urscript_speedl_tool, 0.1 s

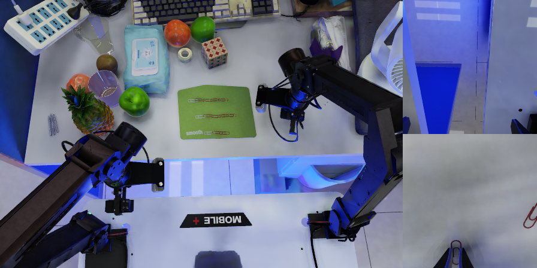R 237 859 345, 0 100 0, 19 0 98, 7. L -189 795 145, -1 100 0, 3 0 -100, 87. Camera 871, -1 95 32, 100 1 0

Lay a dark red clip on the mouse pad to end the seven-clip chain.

speedl(in_tool([0.010, 0.017, -0.029, -0.08, 0.05, 0.00]), a=5) # right
rq_move(255) # right
speedl(in_tool([0.000, 0.000, 0.000, 0.00, 0.00, 0.00]), a=5) # left
rq_move(1) # left
